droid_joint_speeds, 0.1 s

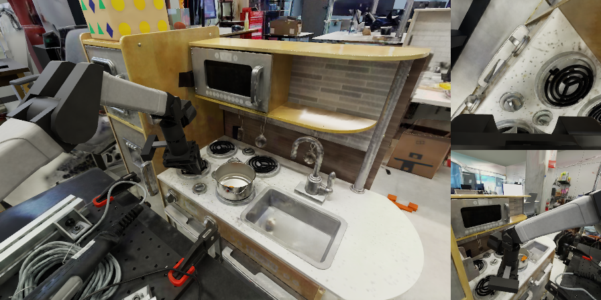R joints 18 164 134 -50 1 -112, 562 137 140, 18 4 -98, 75 64 16, 27. Camera 202 -311 575, 62 57 -54, 66 -75 -4

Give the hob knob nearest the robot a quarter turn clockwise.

[0.00, 0.12, 0.15, -0.06, 0.02, -0.05, 0.62]
